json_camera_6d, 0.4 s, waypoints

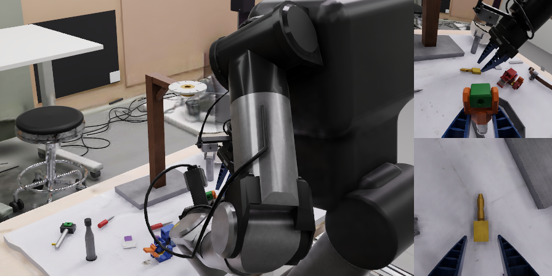R 39 140 1538, -36 89 27, -28 -38 88, 38. L 12 155 1309, 7 -19 98, 94 -32 -13, 22. Camera 768, 0 -92 -40
{"right": {"position": [0.039, 0.140, 1.538], "rotation": [-0.889, -0.246, -0.386, -0.276, -0.385, 0.881], "gripper": 0.038}, "left": {"position": [0.012, 0.155, 1.309], "rotation": [-0.336, -0.929, -0.157, 0.940, -0.318, -0.127], "gripper": 0.022}}

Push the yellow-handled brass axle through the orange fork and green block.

{"right": {"position": [0.034, 0.158, 1.543], "rotation": [-0.889, -0.242, -0.387, -0.279, -0.384, 0.880], "gripper": 0.038}, "left": {"position": [0.011, 0.155, 1.309], "rotation": [-0.336, -0.928, -0.158, 0.939, -0.319, -0.128], "gripper": 0.000}}
